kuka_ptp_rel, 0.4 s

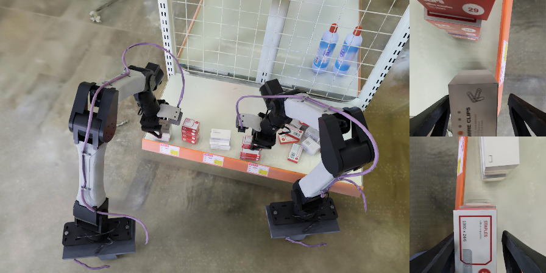R joints 14 81 46 -45 -19 -58, 236 -195 85, 9 35 -93, 96 -27 -1, 46. L joints -24 120 89 -59 15 81, 340 109 61, -10 -23 -97, -96 28 4, 64. Camera -377 32 1050, 56 -6 -83, -10 -99 0

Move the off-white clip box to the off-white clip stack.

R: PTP_REL {A1 0.12, A2 -1.12, A3 1.57, A4 -2.16, A5 0.19, A6 0.02}
R: GRIP(0.0)
L: PTP_REL {A1 -8.11, A2 0.91, A3 17.67, A4 -15.56, A5 2.64, A6 -10.66}
L: GRIP(84.7)
